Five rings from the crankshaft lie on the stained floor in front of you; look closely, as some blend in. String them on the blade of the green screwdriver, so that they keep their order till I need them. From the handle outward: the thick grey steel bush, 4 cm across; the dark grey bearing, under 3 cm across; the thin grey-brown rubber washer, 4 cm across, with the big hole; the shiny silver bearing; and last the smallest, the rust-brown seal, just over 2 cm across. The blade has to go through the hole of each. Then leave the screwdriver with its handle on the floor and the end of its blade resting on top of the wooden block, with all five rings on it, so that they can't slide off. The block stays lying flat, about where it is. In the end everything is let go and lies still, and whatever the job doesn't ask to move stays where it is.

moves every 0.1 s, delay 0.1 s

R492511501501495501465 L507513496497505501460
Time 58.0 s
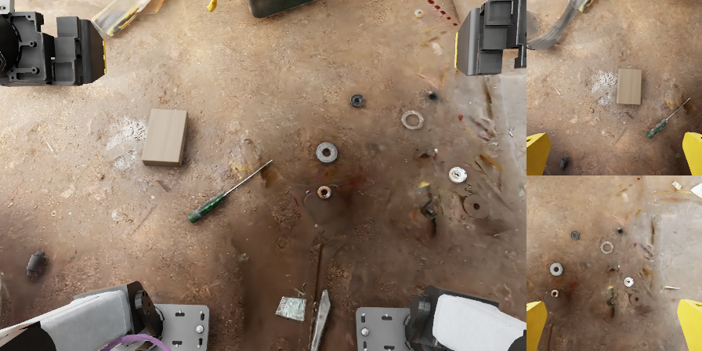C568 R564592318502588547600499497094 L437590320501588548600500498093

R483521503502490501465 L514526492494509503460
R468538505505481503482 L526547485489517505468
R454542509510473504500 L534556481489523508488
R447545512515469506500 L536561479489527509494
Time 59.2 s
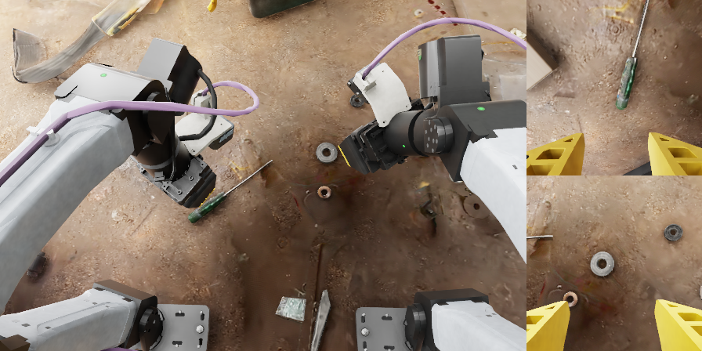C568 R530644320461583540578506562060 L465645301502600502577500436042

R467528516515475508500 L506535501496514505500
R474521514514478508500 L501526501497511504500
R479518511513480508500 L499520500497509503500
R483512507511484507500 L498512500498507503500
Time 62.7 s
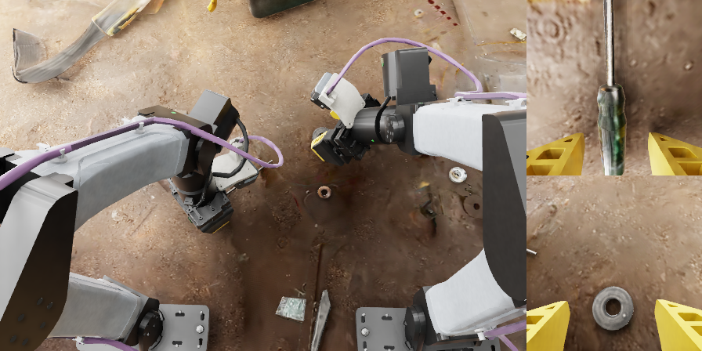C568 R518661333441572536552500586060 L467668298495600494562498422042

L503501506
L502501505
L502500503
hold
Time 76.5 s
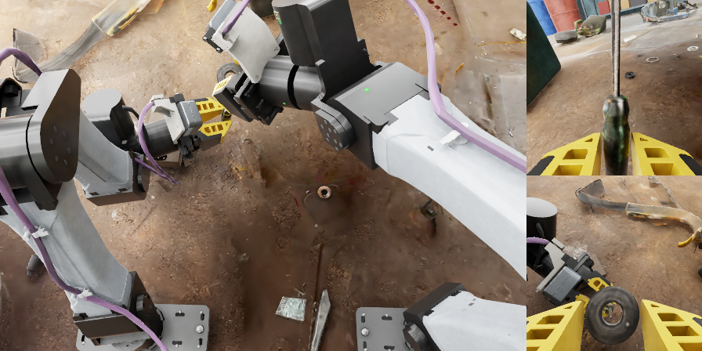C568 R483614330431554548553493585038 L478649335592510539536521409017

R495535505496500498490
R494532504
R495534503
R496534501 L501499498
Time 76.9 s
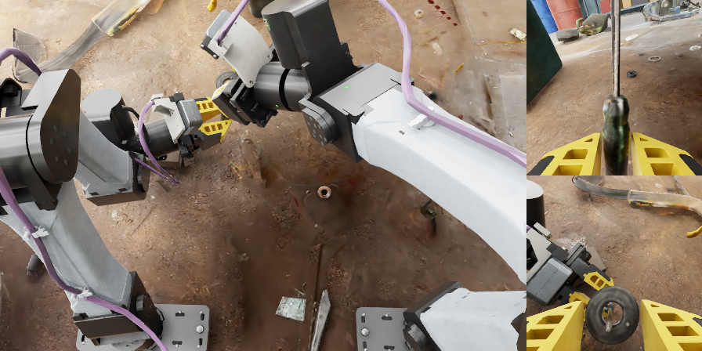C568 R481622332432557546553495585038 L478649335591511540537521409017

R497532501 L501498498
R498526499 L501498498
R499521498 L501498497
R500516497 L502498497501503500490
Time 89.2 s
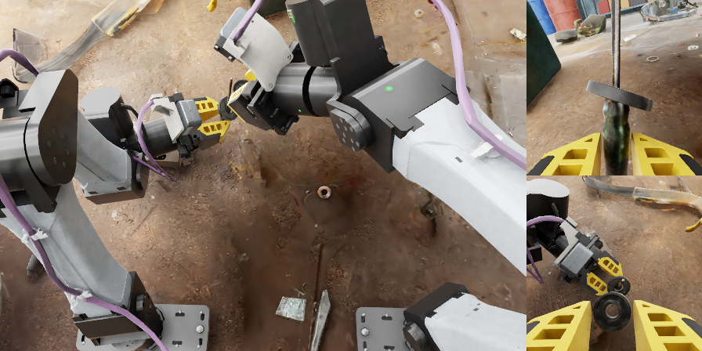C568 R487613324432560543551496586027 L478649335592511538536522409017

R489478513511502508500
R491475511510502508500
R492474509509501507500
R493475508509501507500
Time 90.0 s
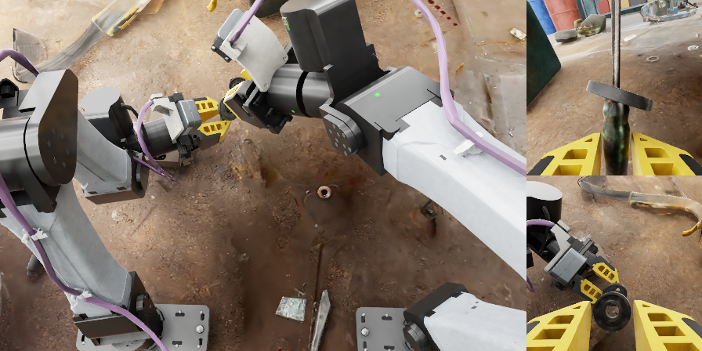C568 R486615326432557546553494585027 L478649335592511538536521409017

R495479505507500505500
R496481504507500505500
R496481504506499504500
R497483503506499504500
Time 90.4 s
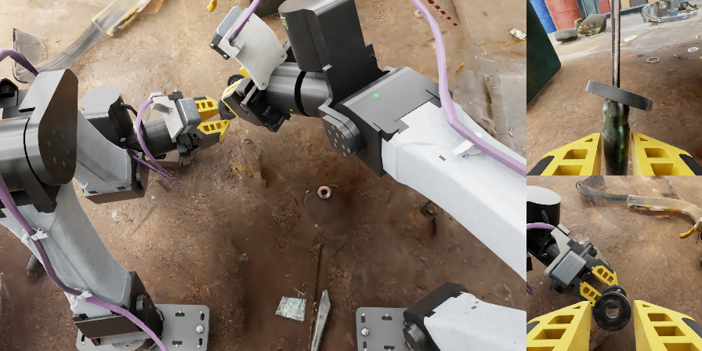C568 R485614327432556547553494584027 L478649335592511539536520409017

R498484503505499504500
R498485502505499503500
R498485502505499503500
R500496499
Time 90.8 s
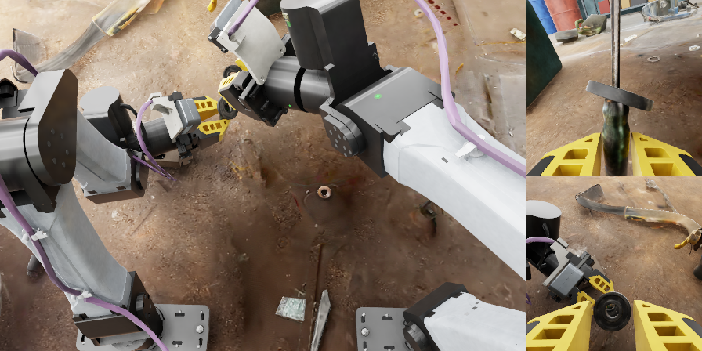C568 R484609328430549551554490584027 L478649335592511539536522409017

R502510496495499497500
R503518495493499496500
R503518495493500495500
R503518495493500495500
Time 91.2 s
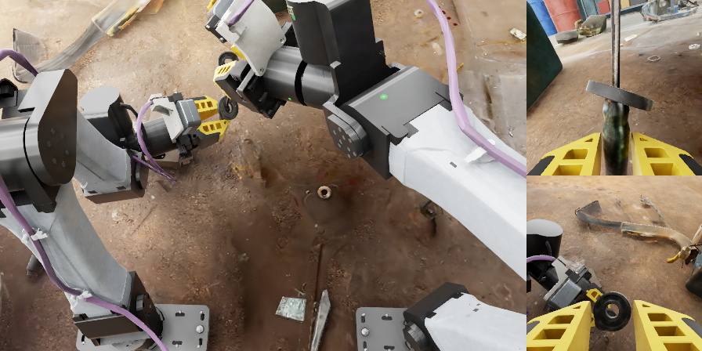C568 R484605329428545553554488583027 L478649335592511539536523409017

R503517496494500496500
R502513497495500497500
R501510499497500498500
R500508500
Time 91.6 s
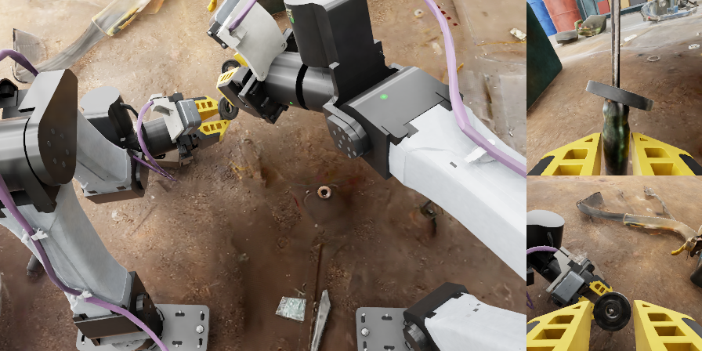C568 R484608328429549551553490584027 L478649335592511539535523409017

R500506501
R500504501
R500502500
hold
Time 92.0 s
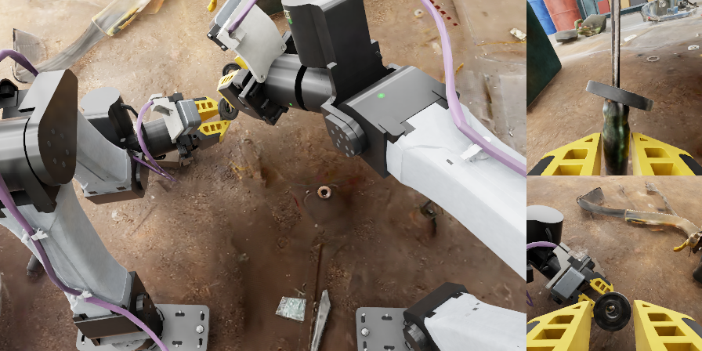C568 R484609328430550550553491584027 L478649335592511539536522409017

hold
R500504501499500499500
R499507501
R499510502497500498500
R499511502497500498500
R499512502497500498500
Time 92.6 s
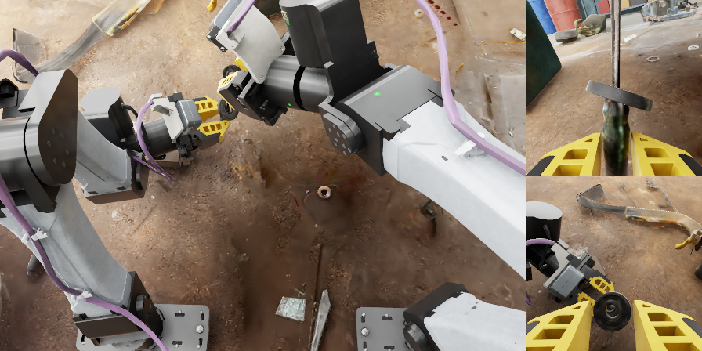C568 R484611328430552549553492584027 L478649335592511539536522409017

R499512502497500498500
R499513502497500498500
R499515502496500498500
R499518502496500497500
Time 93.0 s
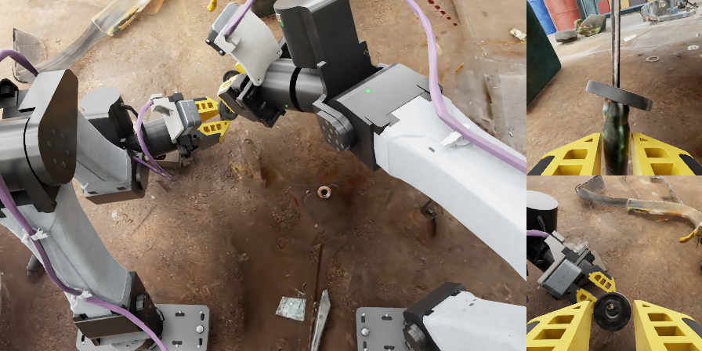C568 R484615329431555547553493585027 L478649335592511538536522409017

R499520502495500497500
R497525503496500497500
R496529505497500498500
R495531506
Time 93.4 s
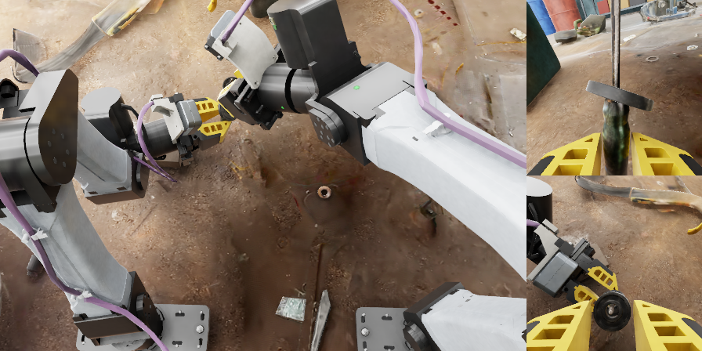C568 R483620330432559544552496585027 L478649335592511538535522409017

R495531506
R495526505
R495522505
R497516504
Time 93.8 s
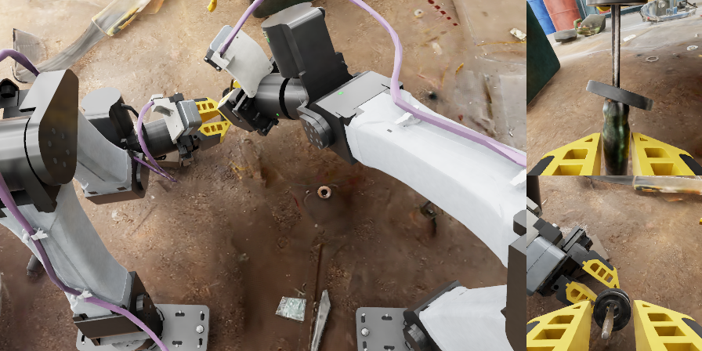C568 R481629331432560543552498586027 L478649335592511538535521409017

R497512503
R499507502
R499505502
R500505501
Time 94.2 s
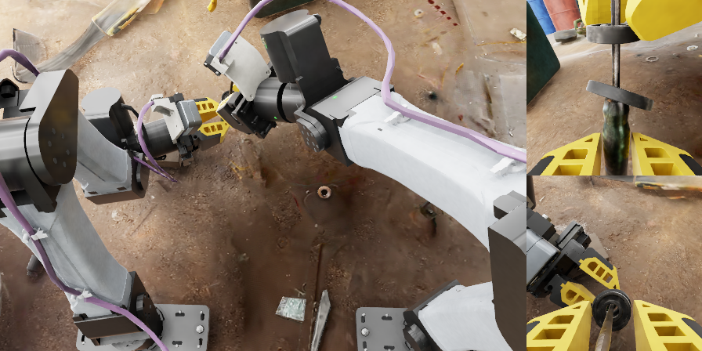C568 R480631332432560543552497586027 L478649335592511538535521409017

R500505501
R500506500
R500505500
R501505501
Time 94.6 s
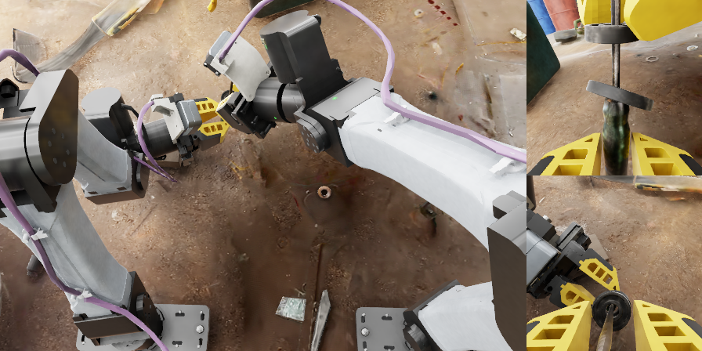C568 R480632332432559543551497586027 L478649335592511538535521409017

R501503502
R501501502
hold
hold
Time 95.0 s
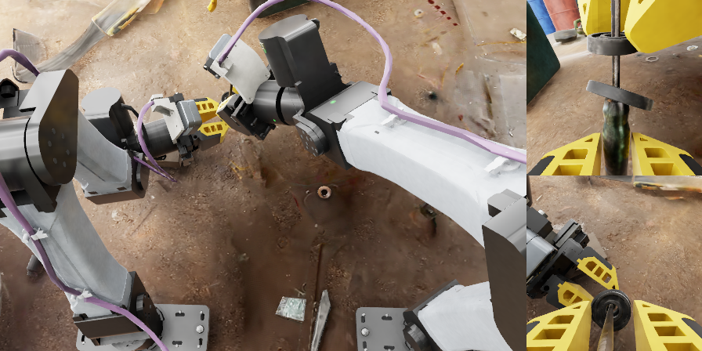C568 R480632332433559544552496585027 L478649335592511538535521409017

hold
R501500500500501500526
R501500500500501500526
R500500499500500500516
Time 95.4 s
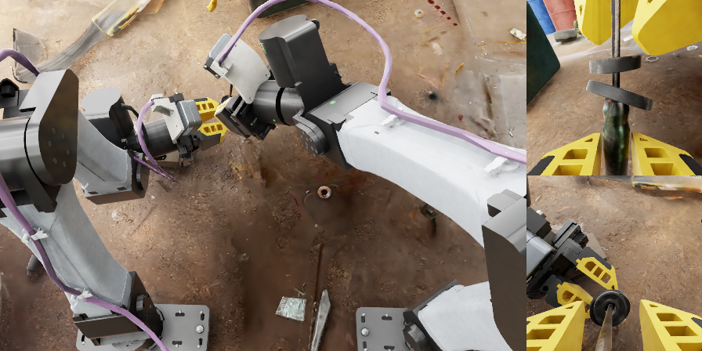C568 R480633332433559545553496585044 L478649335592511538535521409017

hold
hold
hold
R512500492
R525500484
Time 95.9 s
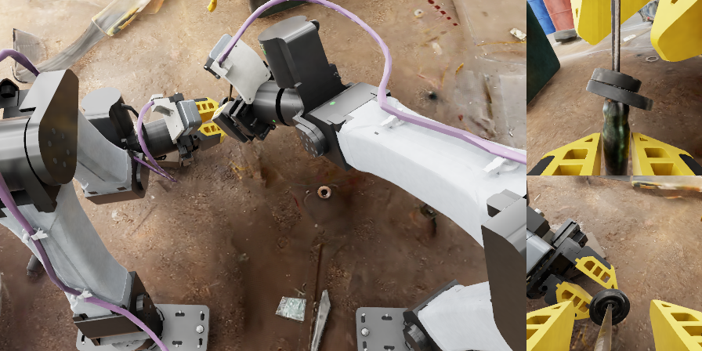C568 R480633332433560545553496585052 L478649335592511538535521409017

R549503480
R566497483501499501500
R576504497501498499500
R574515504498495497500
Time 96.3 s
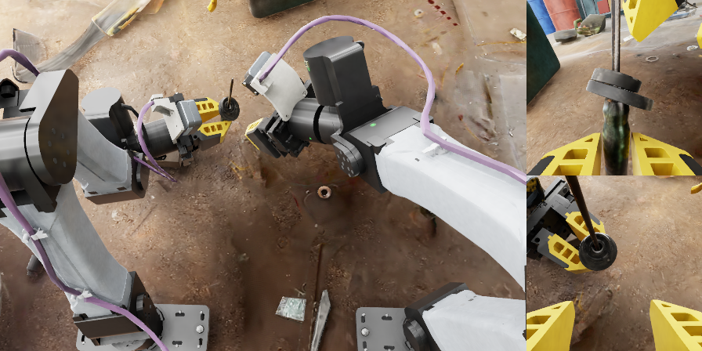C568 R496636328436561547557497582052 L478649335592511538535521409017

R570527506496492496500
R568534504494490497500
R565535504493489497500
R562528507495488498500
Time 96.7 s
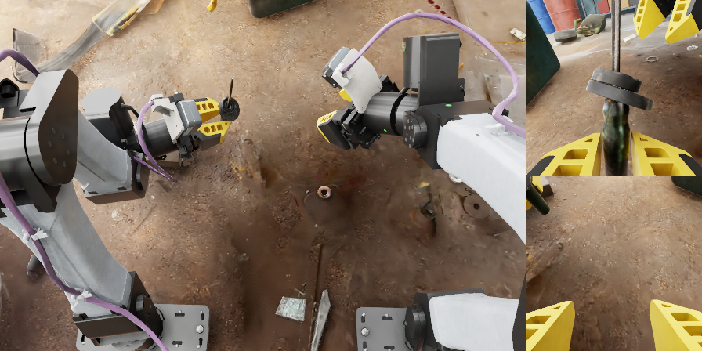C568 R523646333441566547561497580052 L478649335592511538535521409017

R556517511498488499500
R553514510499489500500
R544513505498490501500
R539513502497491502500
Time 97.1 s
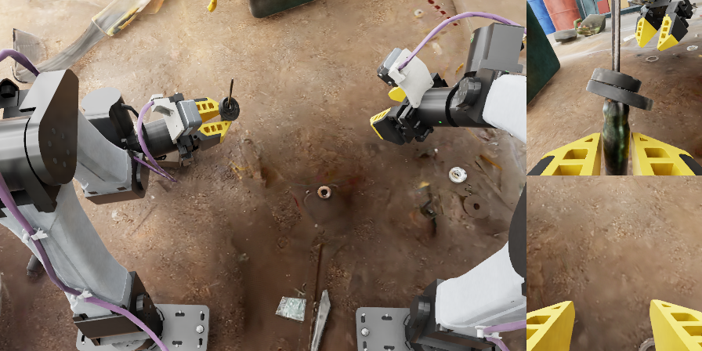C568 R545655339444571542558497581052 L478649335592511538535521409017

R530509500497492503500
R525506499497493504500
R517503496497494505500
R511500495497495506500
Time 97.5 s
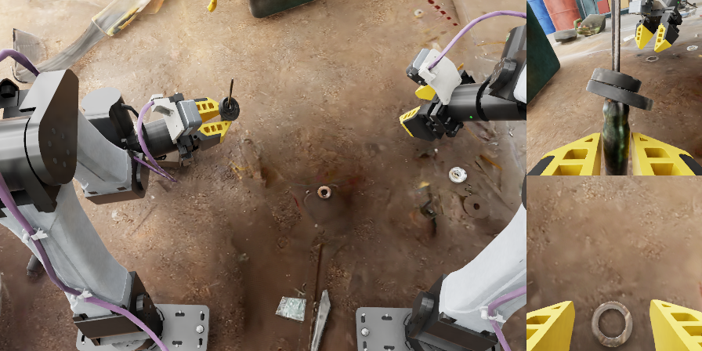C568 R557660343445574540555496584052 L478649335592511538535521409017

R503497494497496506500
R499495493497497507500
R497494493497498507500
R497494494497498507500
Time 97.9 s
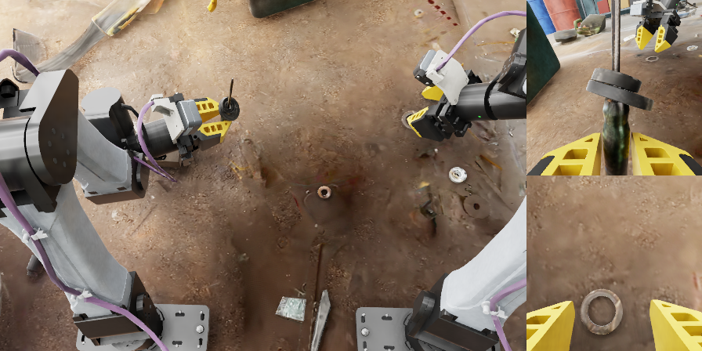C568 R560661343445574538553495585052 L478649335592511538535521409017

R497494494497498507500
R497494494497499507500
R497496494497499507500
R496498493497499505500
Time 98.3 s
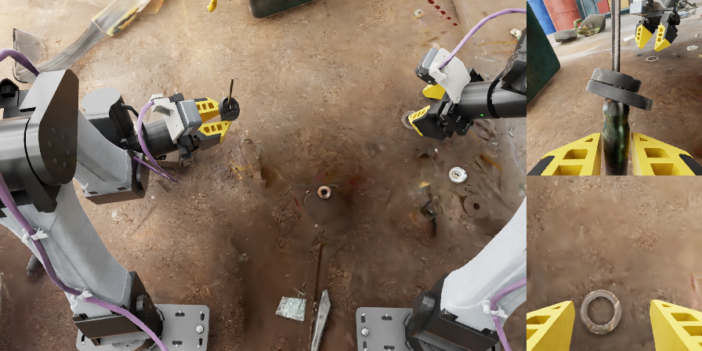C568 R560660343443573538552496585052 L478649335592511538535521409017

R496499494497499504500
R497500496
R499500498
hold
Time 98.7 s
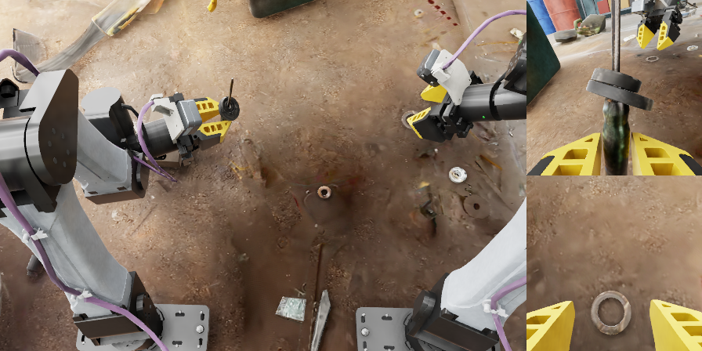C568 R559660341440571535551501586052 L478649335592511538535521409017

hold
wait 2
R501506500
R501512499
R501517499
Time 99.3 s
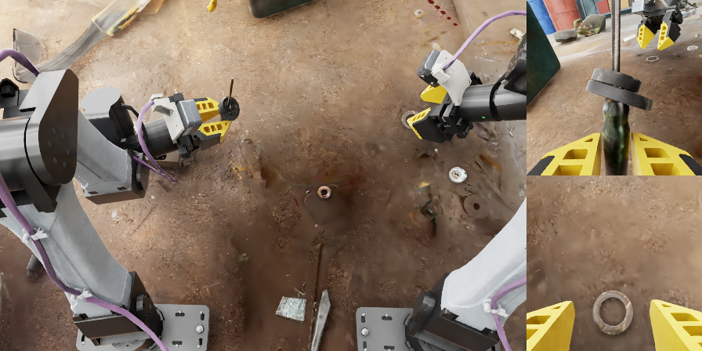C568 R559660341439571535551502586052 L478649335592511538535521409017

R501519499
R500519499
R500518497
R499516496
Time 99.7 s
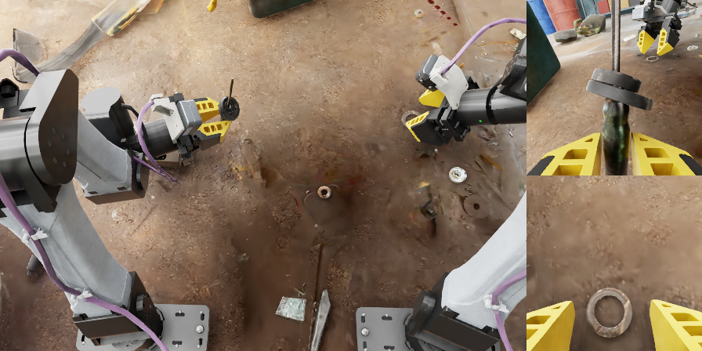C568 R559664342439571535551502586052 L478649335592511538535521409017

R499514496
R499510497
R499508497
R498507496
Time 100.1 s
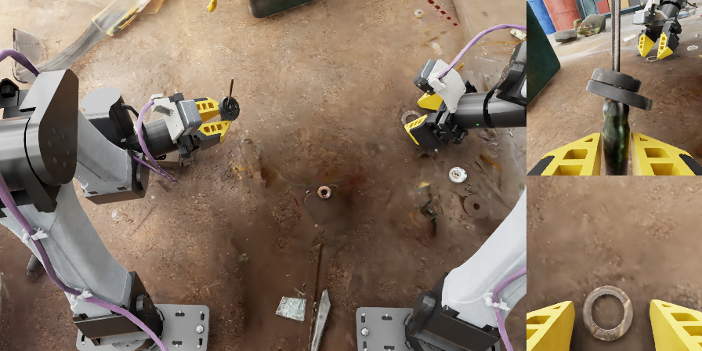C568 R559667342439571535551501586052 L478649335592511538535521409017

R498507496
R498507495
R499505496
R499503498
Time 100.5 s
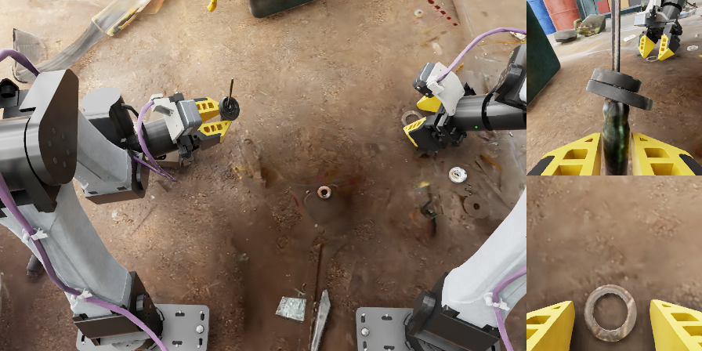C568 R559668341439571535551501586052 L478649335592511538535521409017

R500503498
R500503498
R500503498
R500503498
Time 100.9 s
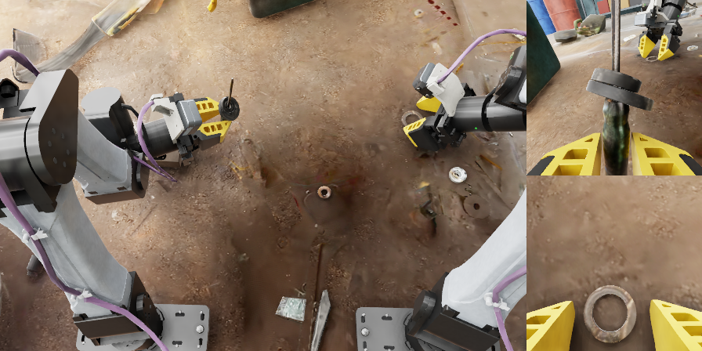C568 R559668341439570536551500586052 L478649335592511538535521409017

R500503498500501498500
R500503498501501497500
R500503498501501497500
R501503498499500496500
R501503497498500497500
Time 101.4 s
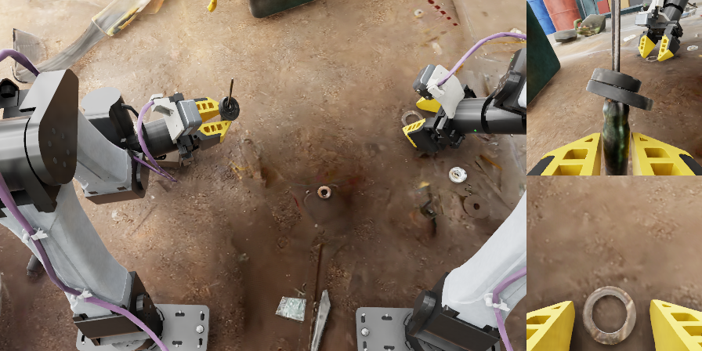C568 R559668341439569539551497586052 L478649335592511538535521409017

R501503497497501497500
R501503497497501497500
R501503497497501497500
R502502497498501497500
R502502497498501497500
R503503497498501497495
R503503497498501497495
R503503497498501497492
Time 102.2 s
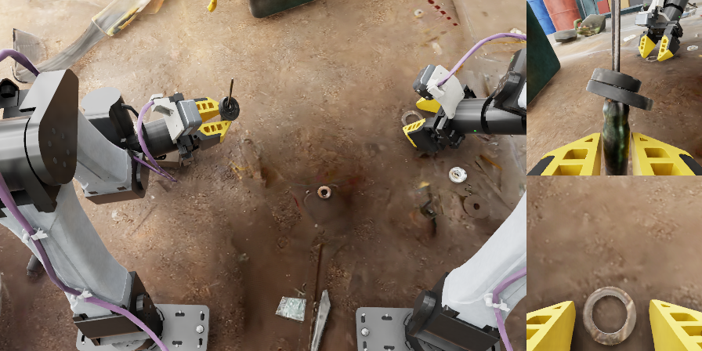C568 R559668341439569539551497586050 L478649335592511538535521409017

R502503497497500497492
R502503498498500497492
R503503498498500497492
R503503498498501497492
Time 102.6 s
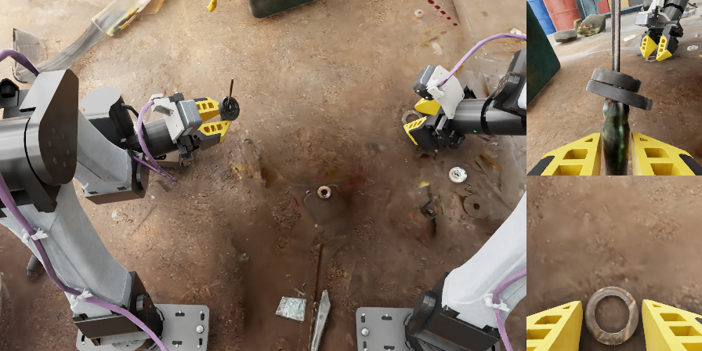C568 R559668341439569539552498586039 L478649335592511538535521409017

R503503498498501497492
R503503498498500497495
R502503498498500497495
R501489498498500497506
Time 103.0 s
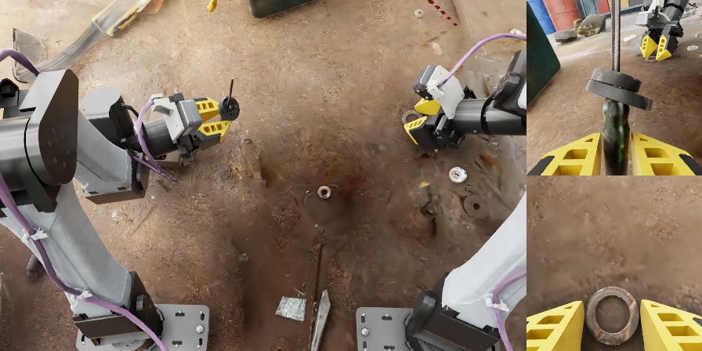C568 R559668341439569539552498586038 L478649335592511538535521409017

R500475497498501497500
R486454491499500499500
R471434487502500502500
R453422484506500506500
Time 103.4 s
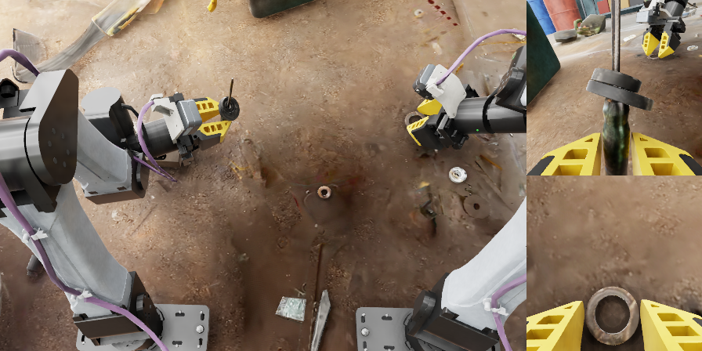C568 R559664339443573537552498585038 L478649335592511538535521409017

R442422480507500509500
R439428478505501512500
R439431477504501513500
R440431478505501514500
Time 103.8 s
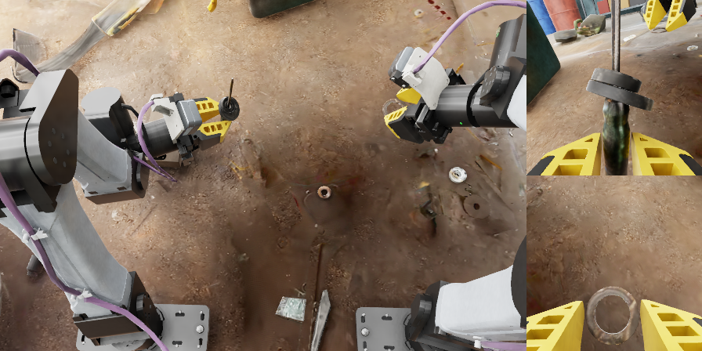C568 R542643333441569541550491586038 L478649335592511538535521409017

R440430478505501514500
R441430478505502513500
R442431478505502513500
R444431478505503512500
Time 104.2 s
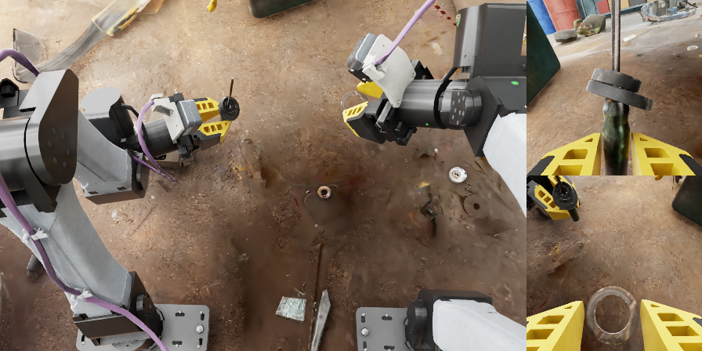C568 R523625325435562544549491586038 L478649335592511538535521409017

R445429481506504512500
R446427490507505511500
R447423498509505511500
R451434514510506510500
